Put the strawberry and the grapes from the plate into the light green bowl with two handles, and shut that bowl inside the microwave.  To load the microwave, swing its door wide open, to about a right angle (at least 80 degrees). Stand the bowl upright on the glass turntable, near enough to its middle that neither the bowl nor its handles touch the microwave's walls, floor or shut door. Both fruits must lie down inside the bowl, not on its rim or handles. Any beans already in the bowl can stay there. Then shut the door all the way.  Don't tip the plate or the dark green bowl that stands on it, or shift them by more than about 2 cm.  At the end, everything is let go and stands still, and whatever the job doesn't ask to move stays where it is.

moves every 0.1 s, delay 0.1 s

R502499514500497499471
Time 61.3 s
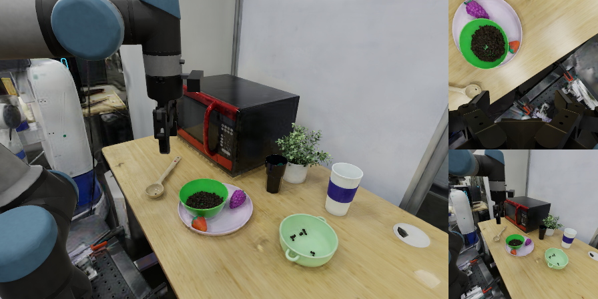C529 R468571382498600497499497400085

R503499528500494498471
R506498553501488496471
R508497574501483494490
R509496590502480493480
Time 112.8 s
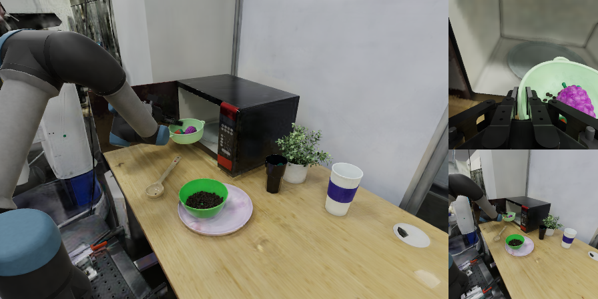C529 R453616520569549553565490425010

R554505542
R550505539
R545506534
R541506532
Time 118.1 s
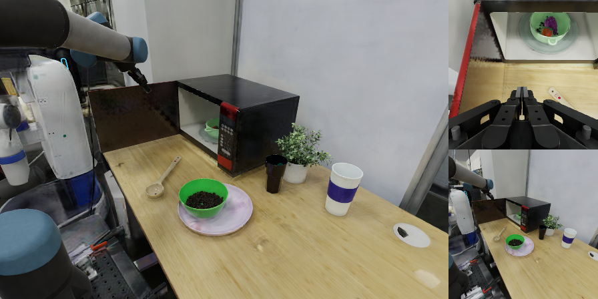C529 R421572508539587530561500421001

R406474548488501515499
R412495552490500513499
R418512552492500511499
R441533536494500508499
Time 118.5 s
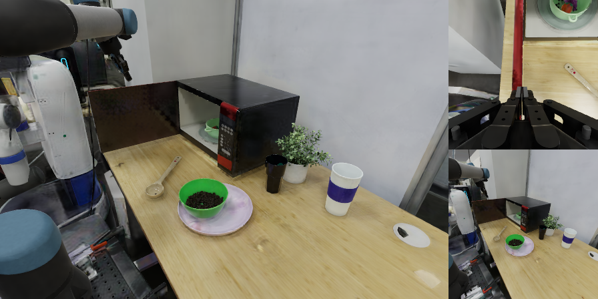C529 R400565519526594520560500420001

R462550521496500505499
R479548508497500503499
R490542501
R495528499
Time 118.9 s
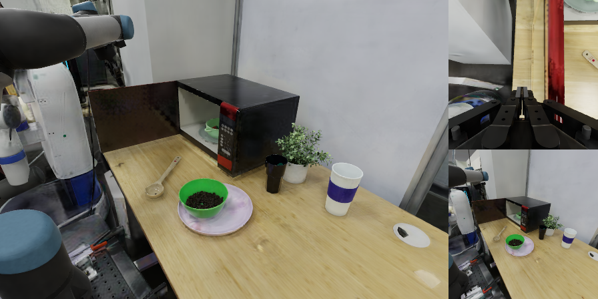C529 R389574526521596516560500420001

R497517498
R497509498
R498505499
R498503499
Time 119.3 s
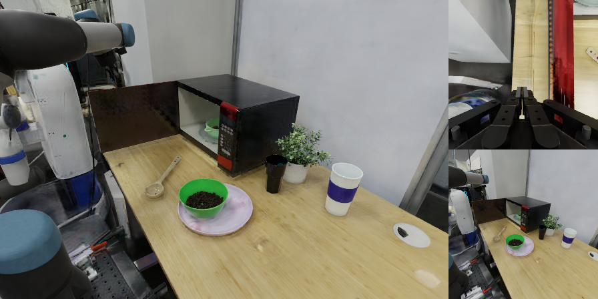C529 R388580526521597515560500420001

R498502499
R498501499
R498501499
hold
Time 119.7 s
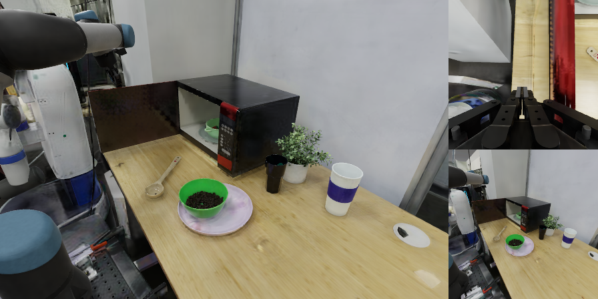C529 R388580526521597515560500420001

hold
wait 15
R507499491
R514500482
R522501472
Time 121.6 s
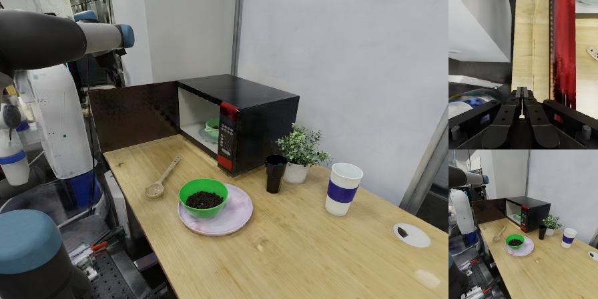C529 R388580525521597515560500420001

R528502465
R538502455
R547502446
R557503442
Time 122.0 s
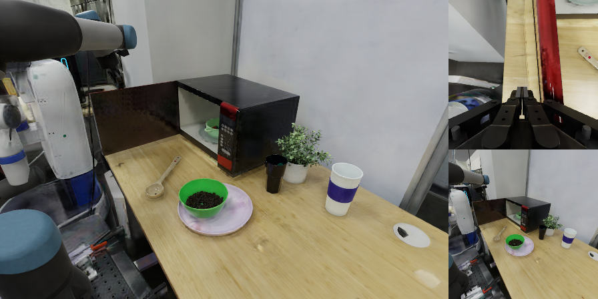C529 R394580517521597516560500420001

R565503440
R573503444
R579503448
R584502456
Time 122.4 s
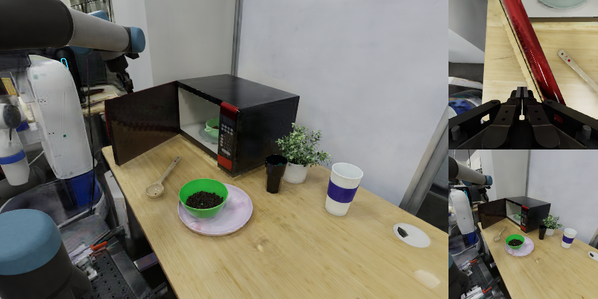C529 R409580504521597516560500420001

R588502463
R591502472
R593502480
R594502490
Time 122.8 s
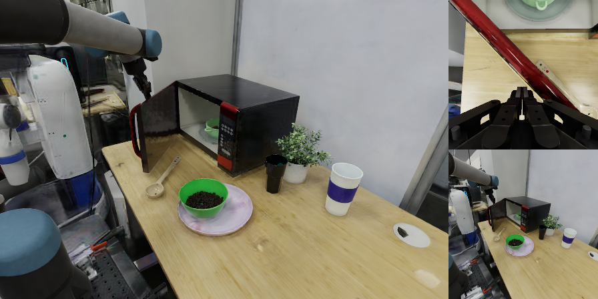C529 R430580494521597516560500420001

R595502498
R588502505
R581503511
R570504515
